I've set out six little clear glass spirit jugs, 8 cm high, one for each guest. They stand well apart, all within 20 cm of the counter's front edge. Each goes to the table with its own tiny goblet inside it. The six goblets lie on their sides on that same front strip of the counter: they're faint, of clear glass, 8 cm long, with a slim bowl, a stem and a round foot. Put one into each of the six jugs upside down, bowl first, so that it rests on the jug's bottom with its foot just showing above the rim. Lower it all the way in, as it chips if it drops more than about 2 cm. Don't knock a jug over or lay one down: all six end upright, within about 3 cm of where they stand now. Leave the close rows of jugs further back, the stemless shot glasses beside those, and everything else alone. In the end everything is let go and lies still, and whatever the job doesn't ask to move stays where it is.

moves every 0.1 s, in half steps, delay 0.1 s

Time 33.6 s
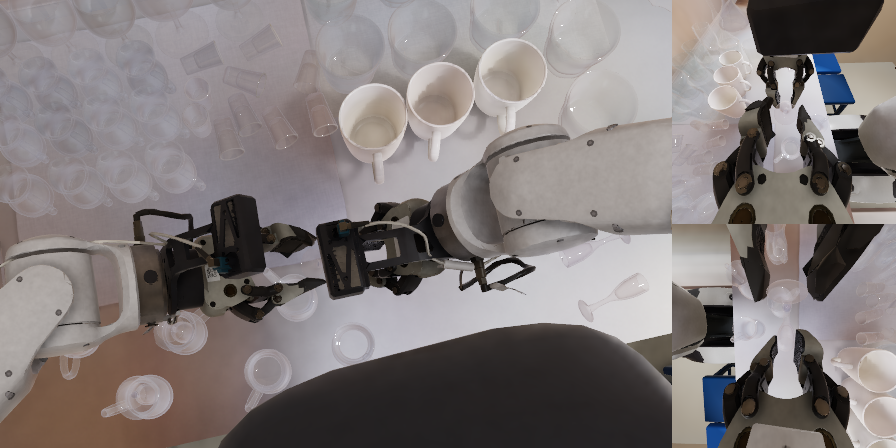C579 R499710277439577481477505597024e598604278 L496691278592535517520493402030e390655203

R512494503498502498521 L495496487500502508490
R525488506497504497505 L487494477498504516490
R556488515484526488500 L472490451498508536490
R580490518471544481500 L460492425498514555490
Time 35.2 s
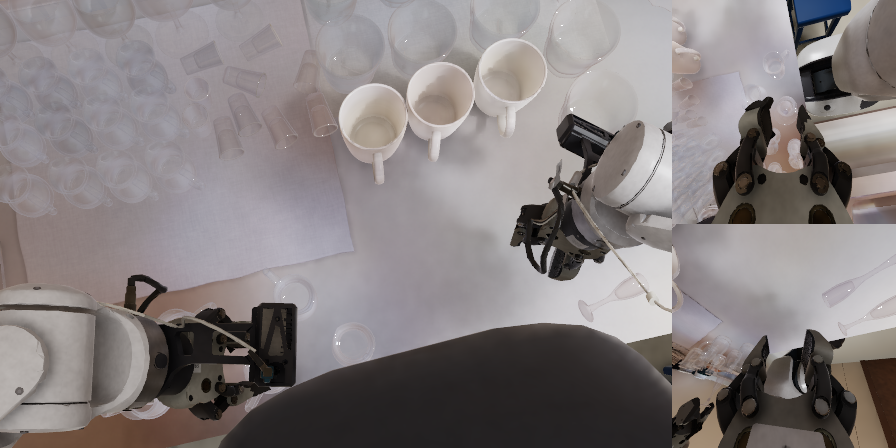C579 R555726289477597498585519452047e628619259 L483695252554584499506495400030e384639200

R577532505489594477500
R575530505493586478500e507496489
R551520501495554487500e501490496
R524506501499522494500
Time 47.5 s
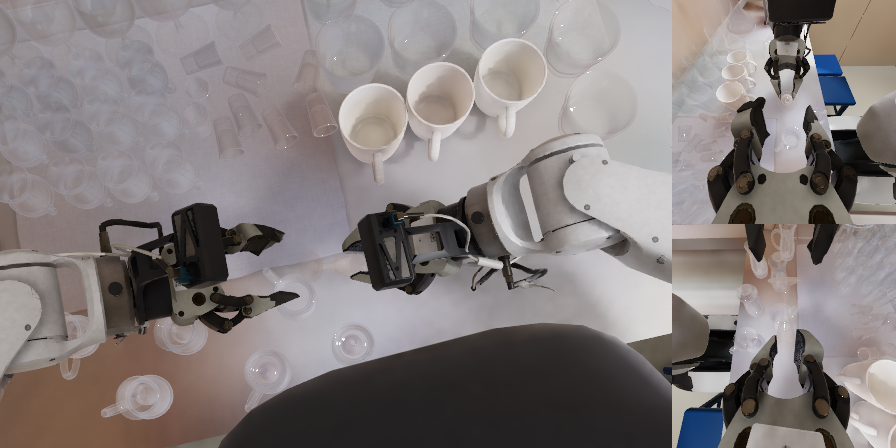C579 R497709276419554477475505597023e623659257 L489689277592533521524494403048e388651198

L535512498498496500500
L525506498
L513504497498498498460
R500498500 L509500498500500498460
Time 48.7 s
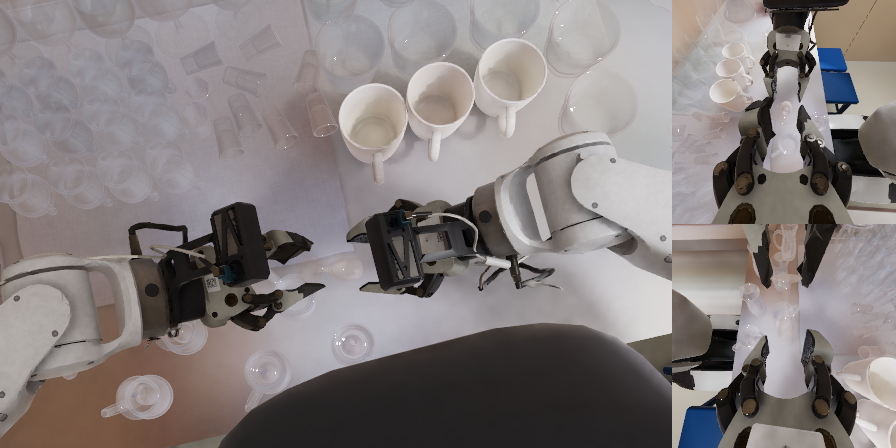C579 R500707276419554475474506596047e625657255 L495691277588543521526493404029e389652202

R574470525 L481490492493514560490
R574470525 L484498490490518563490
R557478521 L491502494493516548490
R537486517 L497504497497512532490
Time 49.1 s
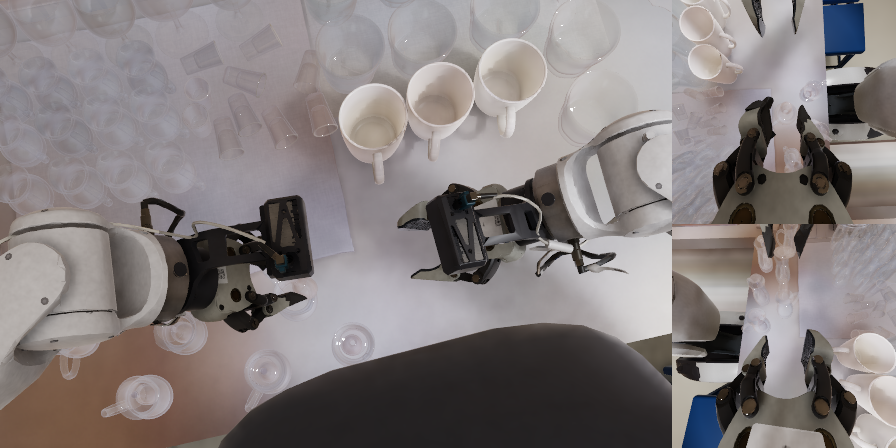C579 R514701279419554475474506596047e631650250 L491694274563577508519495402029e389647212

R517494508 L496508499496506518490
R505498505
R501498504
R501498504
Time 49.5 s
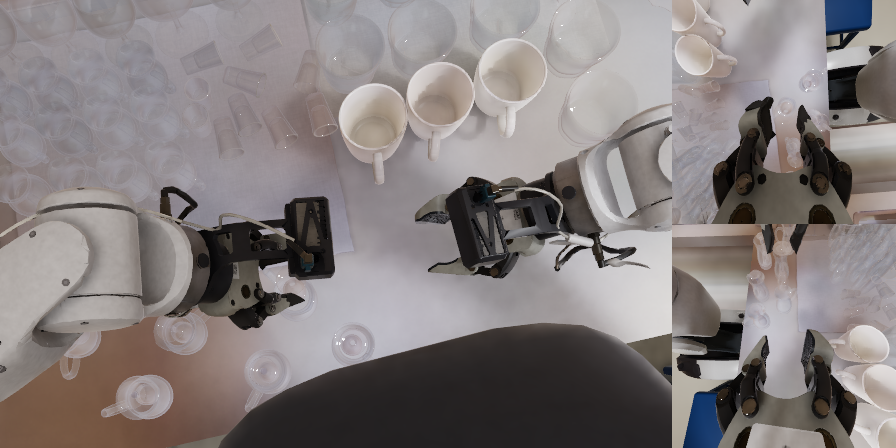C579 R517700280419554476475505597047e633647249 L491695274554584504516495401029e391645219

R501500504
R501500504
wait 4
L498506498
L498512498
L497528495502498498490
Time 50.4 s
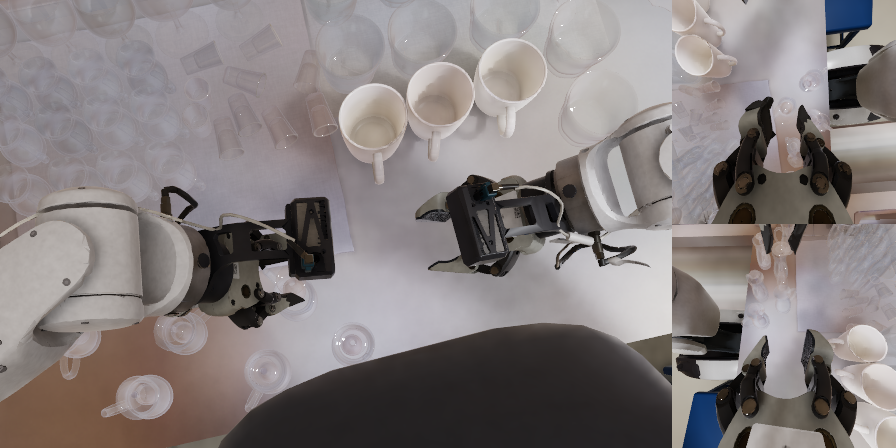C579 R517700280419554476475505597047e633647249 L491695274554584504515495401029e391646218

L497540495
L498550491
L499552496
L501554496
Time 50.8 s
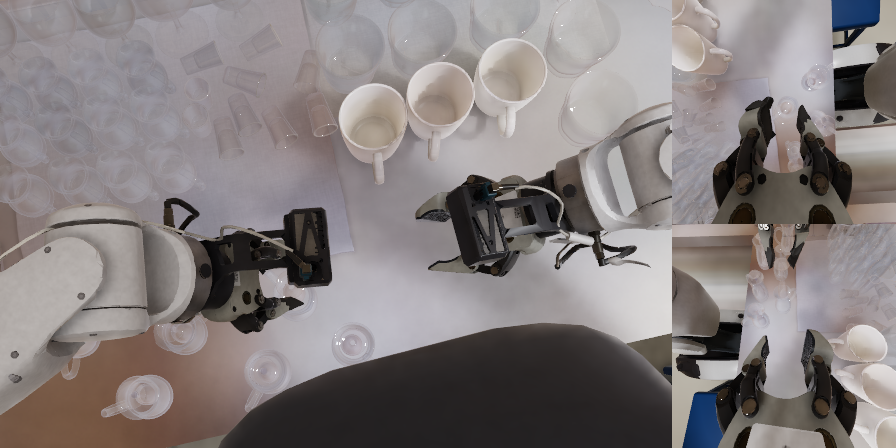C579 R517700280419554476475505597047e633647249 L490703274555584506516497401029e392648216

L501552496
L501550494
L501546494
L501534496
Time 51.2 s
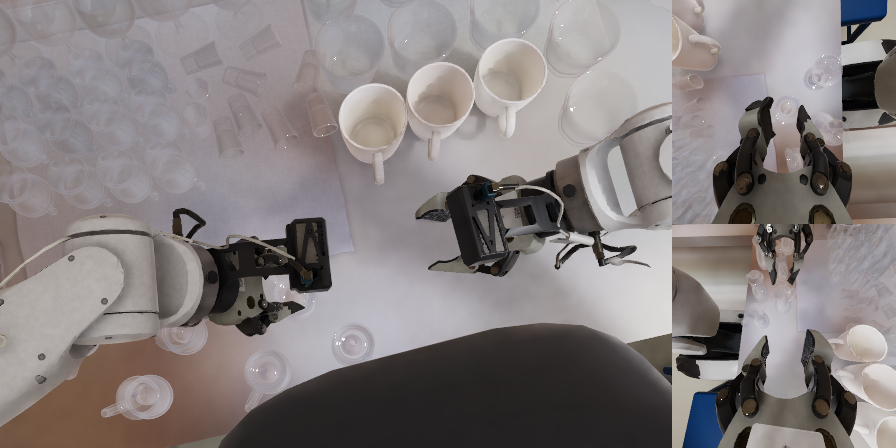C579 R517700280419554476475505597047e633647249 L490713273555584506516496401029e393652216

L501522496
L500510498498500500520e503514495
L500502498498500500520e503510495
L502490500500500498516
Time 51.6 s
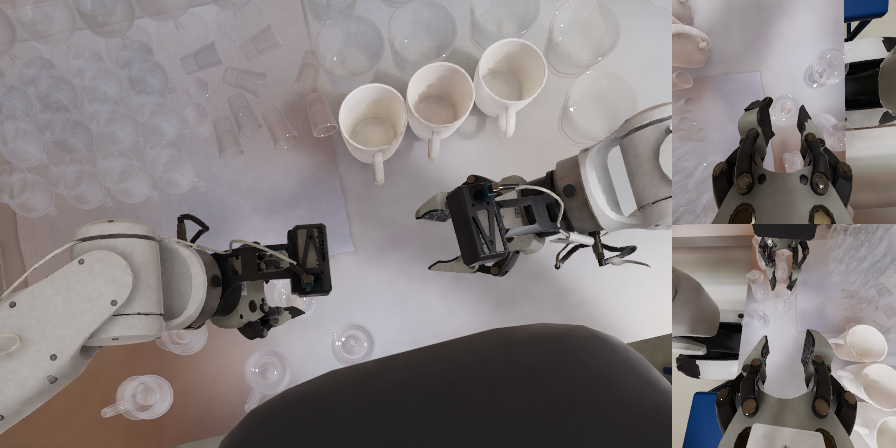C579 R517700280419554476475505597047e633647249 L490717273554584505516495401038e394654215

L502482500
L500452502
L497424503
L496430507
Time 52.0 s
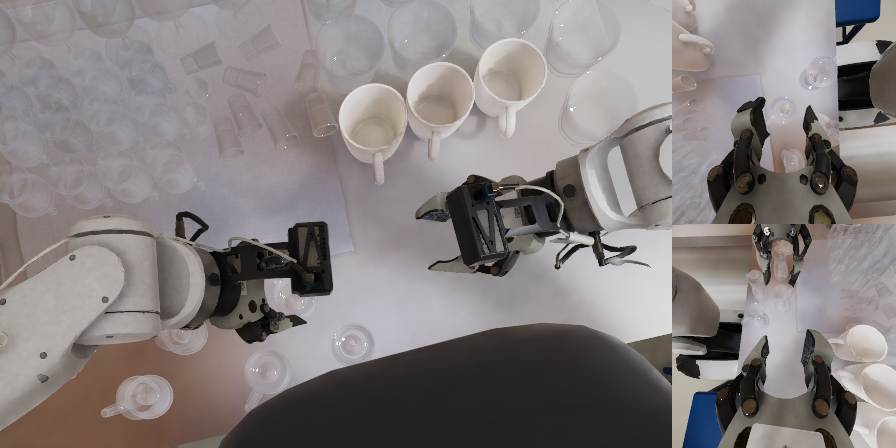C579 R517700280419554476475505597047e633647249 L491711272555583503515494401048e393653215

L496450507
L497474505
L499490504
hold
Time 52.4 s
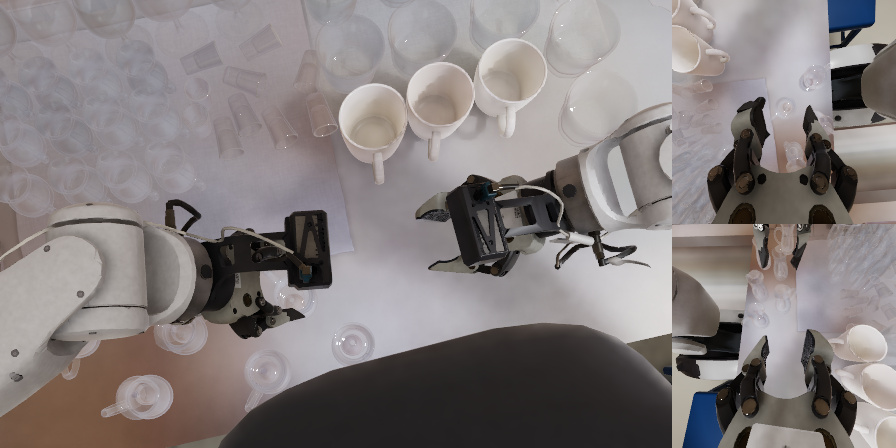C579 R517700280419554476475505597047e633647249 L491702273555583504515495401048e392649216

hold
hold
hold
hold
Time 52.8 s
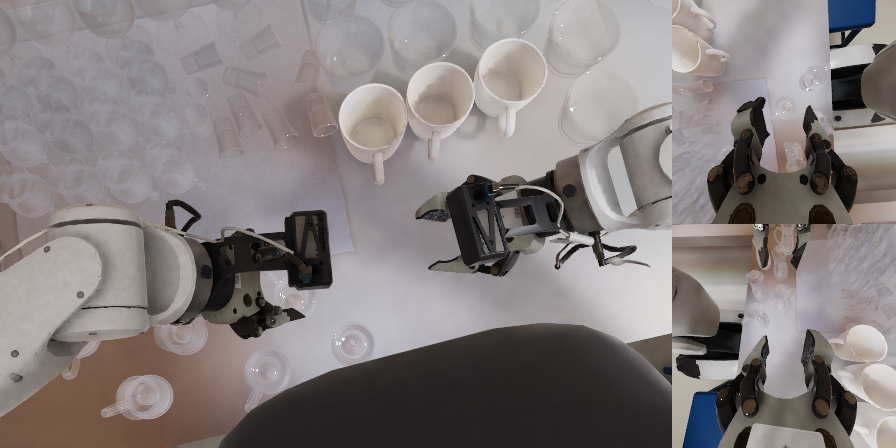C579 R517700280419554476475505597047e633647249 L490702273555583505515495401048e392649216

hold
hold
hold
hold
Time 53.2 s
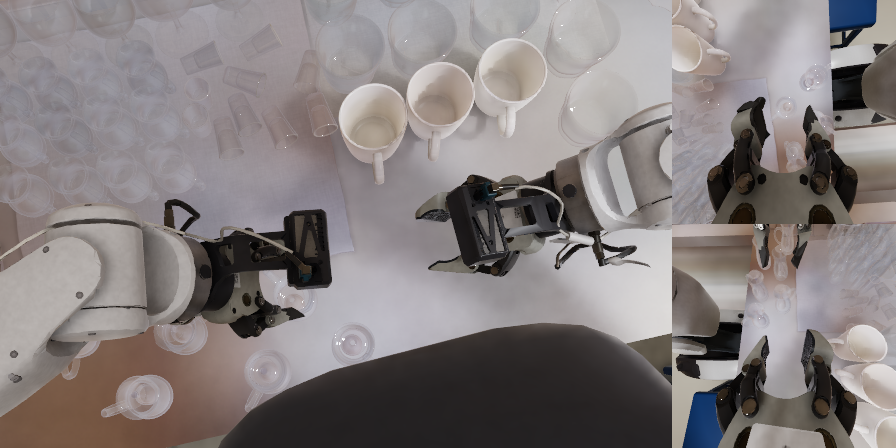C579 R517700280419554476475505597047e633647249 L490702273555583505516495401048e392649216

hold
hold
hold
hold
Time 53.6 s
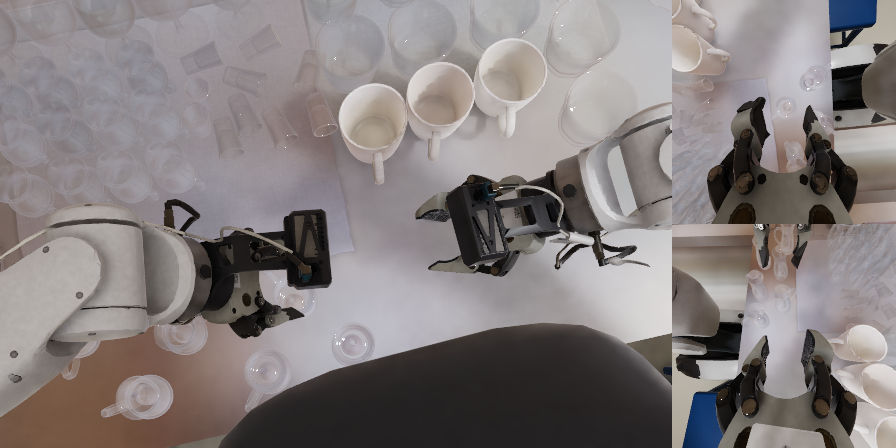C579 R517700280419554476475505597047e633647249 L490702273555583505516495401048e392649216

done
